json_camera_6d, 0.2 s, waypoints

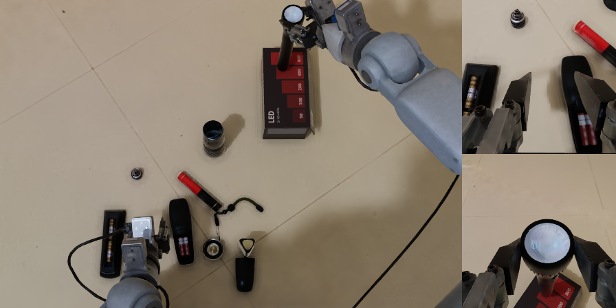R 124 -281 1238, -48 -43 77, 80 -58 17, 47. L -175 150 1360, -1 -41 91, 100 -9 -3, 40. Camera 1460, 0 -27 -96
{"right": {"position": [0.124, -0.281, 1.238], "rotation": [-0.374, -0.692, -0.618, 0.797, -0.580, 0.168], "gripper": 0.047}, "left": {"position": [-0.175, 0.150, 1.360], "rotation": [-0.095, -0.909, -0.407, 0.995, -0.089, -0.032], "gripper": 0.040}}

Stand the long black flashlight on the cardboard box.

{"right": {"position": [0.129, -0.290, 1.237], "rotation": [-0.371, -0.689, -0.623, 0.797, -0.581, 0.167], "gripper": 0.003}, "left": {"position": [-0.195, 0.180, 1.366], "rotation": [-0.131, -0.930, -0.343, 0.990, -0.139, -0.001], "gripper": 0.040}}
